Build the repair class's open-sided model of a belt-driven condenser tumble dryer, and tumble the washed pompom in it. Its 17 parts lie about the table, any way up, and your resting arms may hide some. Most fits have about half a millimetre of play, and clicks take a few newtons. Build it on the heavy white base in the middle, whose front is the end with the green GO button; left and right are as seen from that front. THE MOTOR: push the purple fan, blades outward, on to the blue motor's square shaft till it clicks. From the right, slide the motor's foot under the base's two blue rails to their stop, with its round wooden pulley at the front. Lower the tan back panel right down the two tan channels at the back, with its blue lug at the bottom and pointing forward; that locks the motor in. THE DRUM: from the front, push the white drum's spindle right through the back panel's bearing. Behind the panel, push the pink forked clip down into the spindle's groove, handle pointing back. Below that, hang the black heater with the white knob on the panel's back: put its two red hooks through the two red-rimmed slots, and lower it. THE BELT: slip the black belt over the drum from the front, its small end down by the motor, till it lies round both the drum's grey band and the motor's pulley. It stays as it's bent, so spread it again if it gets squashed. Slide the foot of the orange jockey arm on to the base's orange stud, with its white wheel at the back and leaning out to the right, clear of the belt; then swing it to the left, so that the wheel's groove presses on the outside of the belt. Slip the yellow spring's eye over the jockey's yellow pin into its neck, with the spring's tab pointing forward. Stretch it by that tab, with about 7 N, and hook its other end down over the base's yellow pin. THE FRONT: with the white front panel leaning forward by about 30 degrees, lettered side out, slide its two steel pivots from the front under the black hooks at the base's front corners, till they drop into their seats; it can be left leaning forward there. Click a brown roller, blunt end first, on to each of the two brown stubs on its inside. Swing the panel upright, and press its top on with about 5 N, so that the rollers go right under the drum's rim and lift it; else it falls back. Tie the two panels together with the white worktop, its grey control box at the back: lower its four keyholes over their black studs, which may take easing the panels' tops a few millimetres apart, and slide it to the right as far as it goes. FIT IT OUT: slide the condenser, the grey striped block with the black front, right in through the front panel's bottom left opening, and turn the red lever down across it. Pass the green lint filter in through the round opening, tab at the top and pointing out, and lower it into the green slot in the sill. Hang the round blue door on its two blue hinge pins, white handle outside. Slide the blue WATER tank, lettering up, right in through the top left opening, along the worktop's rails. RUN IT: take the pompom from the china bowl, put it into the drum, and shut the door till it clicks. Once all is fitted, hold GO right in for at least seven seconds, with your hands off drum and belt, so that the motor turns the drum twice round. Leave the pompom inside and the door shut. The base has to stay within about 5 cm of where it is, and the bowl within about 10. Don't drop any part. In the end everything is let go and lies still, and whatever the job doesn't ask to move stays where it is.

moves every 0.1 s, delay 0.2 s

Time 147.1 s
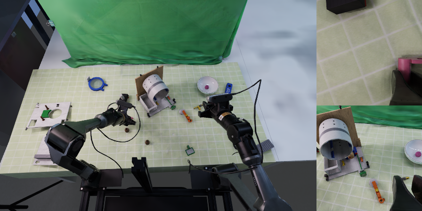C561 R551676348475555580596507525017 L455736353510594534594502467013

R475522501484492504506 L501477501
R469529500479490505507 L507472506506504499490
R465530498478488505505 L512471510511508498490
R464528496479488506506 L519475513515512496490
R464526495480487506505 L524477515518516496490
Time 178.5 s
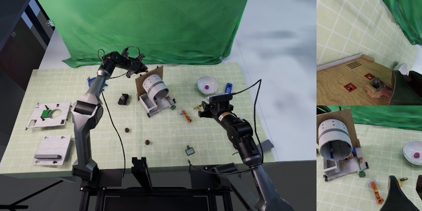C561 R551675348476555580597506525029 L482694410560571538560429538013

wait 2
L500501500
L500503500501498500490
L501505498
L503506497
L503506498
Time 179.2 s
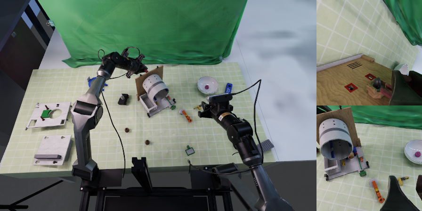C561 R551675348476555580597507525029 L481695410559571539559429539013

L502506499
L500503501
L499502502
L498501502
L497501503
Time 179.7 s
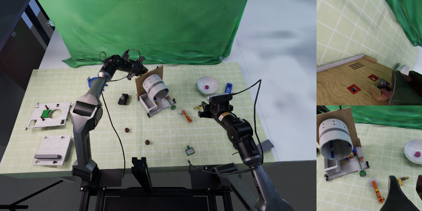C561 R551675348476555580597507525029 L482697409559570539559429538013

L496502504
L496502505
L496502505
L496503505
L498504504
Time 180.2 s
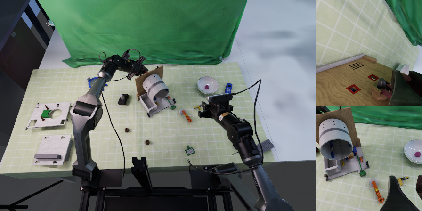C561 R551675348476555580597507525029 L482696409559570539560429537013

L499505502
L501506500
L501507499
L500506500
L500506500
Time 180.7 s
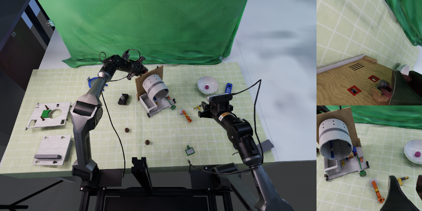C561 R551675348476555580597507525029 L482697409559570540559429538013

L500506500
L500506500
L500506500
L500506500
L500505500
L500505500
L500505500
L500504500
L500504500
L500504500
L500504500
L500504500
L500503500
L500503500
L500503500
L500503500
L500503500
L500502500
L500502500
L500502500
L500502500
L500502500
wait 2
L500500500499501500490
L500498500
L500497499
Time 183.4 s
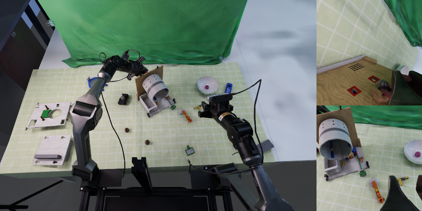C561 R551675348476555580597507525029 L482697410559570540559428538013

L499495499498500500490
L499495497
L500495495
L499495497
L499496498
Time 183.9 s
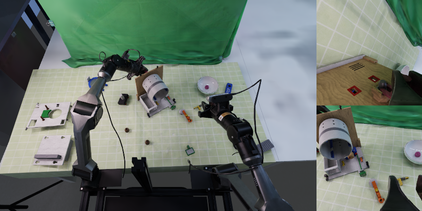C561 R551675348476555580597507525029 L482697410559570539559429539013

L498496499
L498496500
L498496501
L497496502
L497495502
L496495501
L496495500
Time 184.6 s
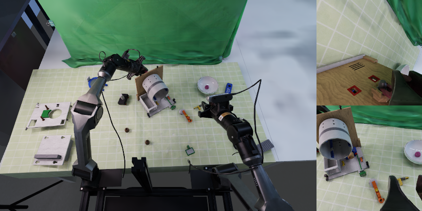C561 R551675348476555580597507525029 L482697410560571538559429539013

L497495499
L497496498
L498496497
L498496496
L499496495
L500496496
L502496496
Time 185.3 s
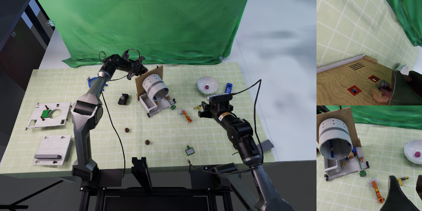C561 R551675348476555580597507525029 L482697410560570539558429539013

L501496497
L500496498
L500496499
L500496500
L499496501
L499497502
L498498501
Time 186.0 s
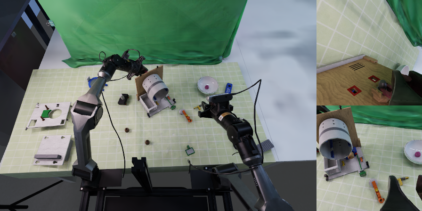C561 R551675348476555580597507525029 L482697410560571538559429539013

L498499501
L498500500
L498501499
L498501499
L498500500
L498500500
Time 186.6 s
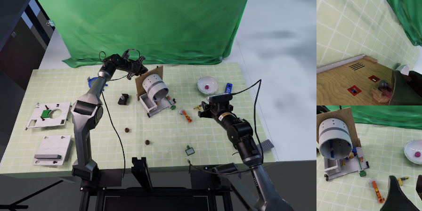C561 R551675348476555580597507525029 L482697410560570538559429539013

L498500499
L498500500
L498501500
L498500499
L498501499
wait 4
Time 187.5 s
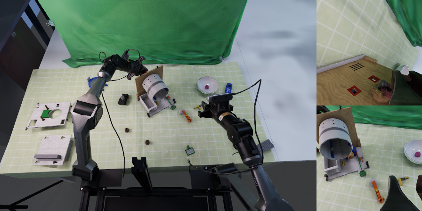C561 R551675348476555580597507525029 L482697410560570539558429539013

hold
L499498500
L499495500
L499492500
L500489500501500501490
L500486500
L500484500
L500485500
L500485501
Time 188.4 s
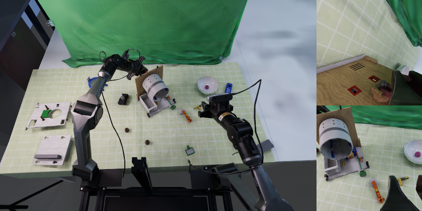C561 R551675348476555580597507525029 L482697410559571539559430539013

L500485501
L500485500
L500485500
L500485500
L499486501
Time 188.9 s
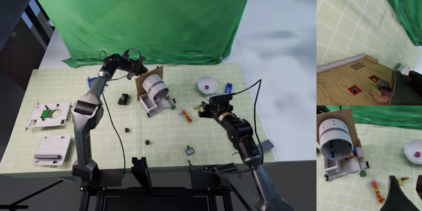C561 R551675348476555580597507525029 L482697410559572538560430539013

L500487501
L501489500
L501491500
L501492501
L500493501
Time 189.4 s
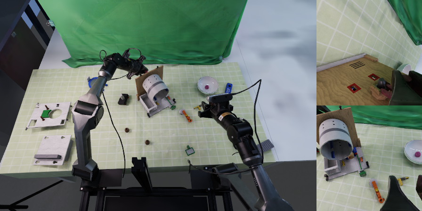C561 R551675348476555580597507525029 L482696409558572537561431539013

L501495501
L501497502
L501498502
L500499501
L500500501
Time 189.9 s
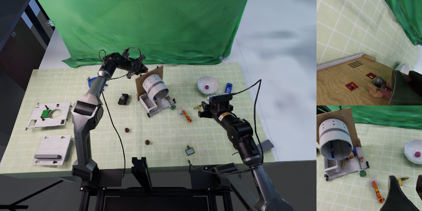C561 R551675348476555580597507525029 L482694409559571538560430538013

hold
hold
hold
hold
L498501501500499500490
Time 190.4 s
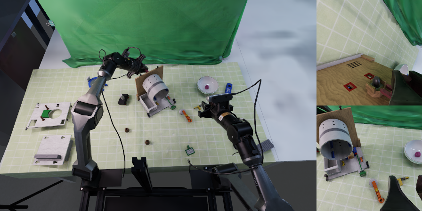C561 R551675348476555580597507525029 L482694410559571539560429538013

L497500502501499500490
L497500502
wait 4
L501502498
L502502496500502501490
L502501497
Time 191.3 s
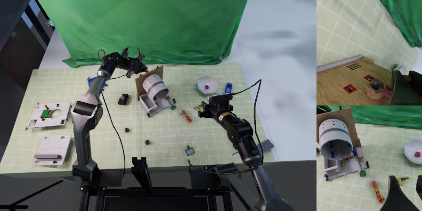C561 R551675348476555580597507525029 L481694410559570540559429538013

L502500498
L502500498
L502500498
L502500498
L501500498
hold
L501501498
L502502498499500500490
L502504497
L503507495
L503508496
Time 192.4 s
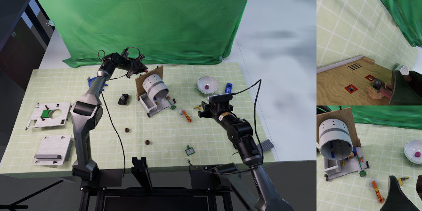C561 R551675348476555580597507525029 L481694410558571540560429537013

L504507499
L503505501
L502505502
L501505502
L501505503
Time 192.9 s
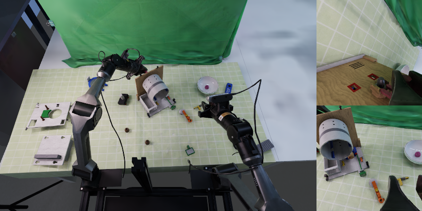C561 R551675348476555580597507525029 L481695409559571540560429538013

L500505504
L499506505
L498506505
L498506505
L501507503
L502509501
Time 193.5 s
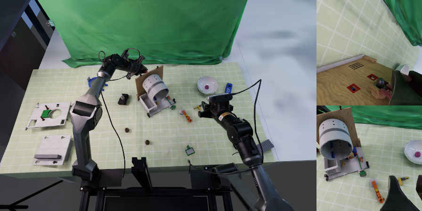C561 R551675348476555580597507525029 L482695409559570540560429537013

L503510499
L503511498
L501509499
L501508498
L501507498
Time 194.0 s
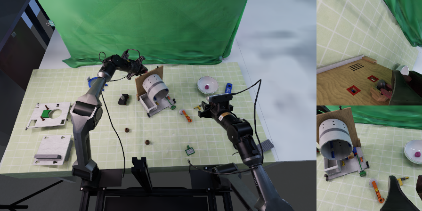C561 R551675348476555580597507525029 L482696410559570540559428538013

L501506499
L500506499
L500506499
L500505499
L500505499
L500505499
L500504499
L500504499
L500504499
L500504499
L501503499
L500503499
L500503499
L501503499
L501503499
L501502499
L501502499
L501502499
L501502499
L501502499
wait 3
L500500499
L501499499
L501497499
L501495499
L502495499
L502496498
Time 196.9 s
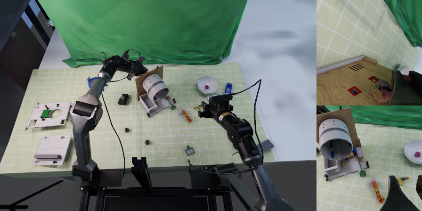C561 R551675348476555580597507525029 L482697410559570541559429537013

L501496499
L500496500
L499496501
L498496502
L497496503
L497496504
L496496503
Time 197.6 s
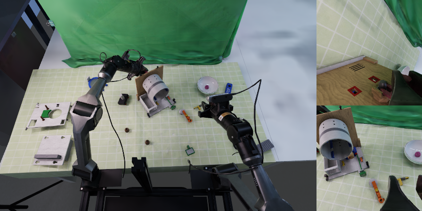C561 R551675348476555580597507525029 L482697409558570541560429537013

L495496503
L496496502
L497496501
L498497500
L499496499
L499496498
L501496497
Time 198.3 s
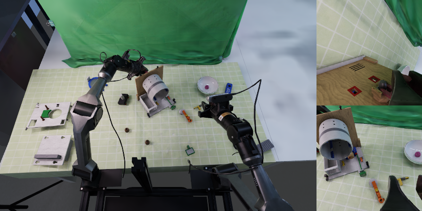C561 R551675348476555580597507525029 L482697409558571540560429537013

L502497498
L503498499
L502497500
L500497502
L500497503
L499497503
L498497504
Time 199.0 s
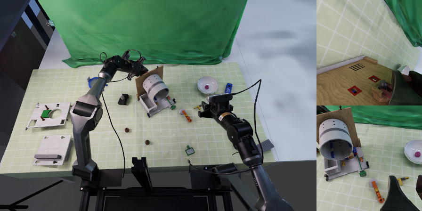C561 R551675348476555580597507525029 L482697409558570541560429537013

L497497505
L497499504
L498500503
L498500502
L498502501
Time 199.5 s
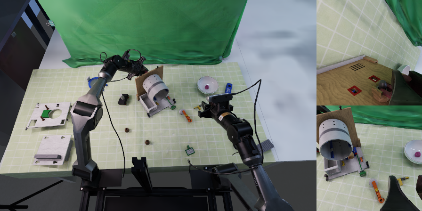C561 R551675348476555580597507525029 L482697409558571540560429537013

L499502500
L499502501
L499502501
L499502501
L499502501
L499502500
L499502501
L499502501
hold
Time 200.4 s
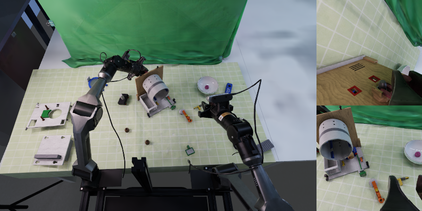C561 R551675348476555580597507525029 L482697409559570540560429537013

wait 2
L499498501
L498495501
L498492501
L498489503
L497487503
L497484503
L497485503
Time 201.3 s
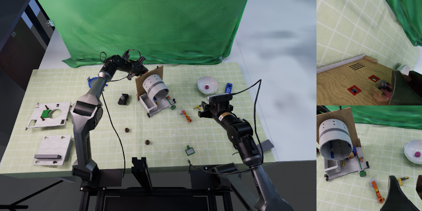C561 R551675348476555580597507525029 L482697409559571539560429538013

L497485503
L497485503503498499490
L497485503503498499490
L497485503503498500490
L497486502
L497486502
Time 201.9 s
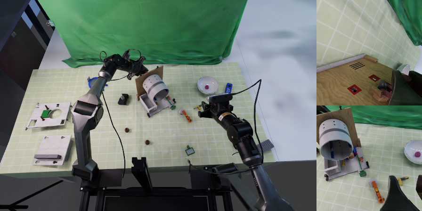C561 R551675348476555580597507525029 L482697409559571538560430539013

L498486502503499499490
L499487501
L500489500
L500490500
L500492501
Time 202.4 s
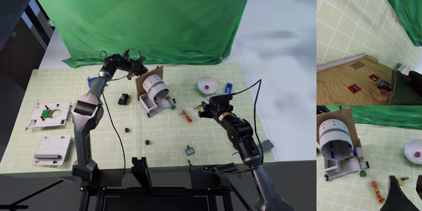C561 R551675348476555580597507525029 L482696409558572538560430539013

L500496502
hold
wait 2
L500499503
L500499504501500500490
L500499503
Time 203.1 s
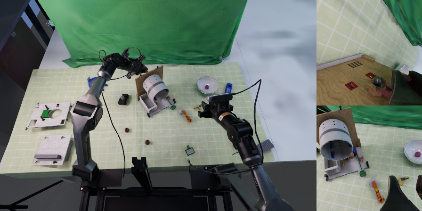C561 R551675348476555580597507525029 L482694409558571540560430538013

L500503502
L500505501
L500505501
L500505501
L500505501
L499503500
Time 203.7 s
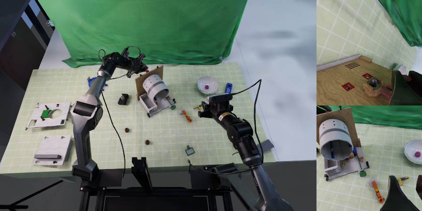C561 R551675348476555580597507525029 L482693410558570540560429537013

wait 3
L500502499
L499503499
L500504498
L501505498
L502503498
L504501498
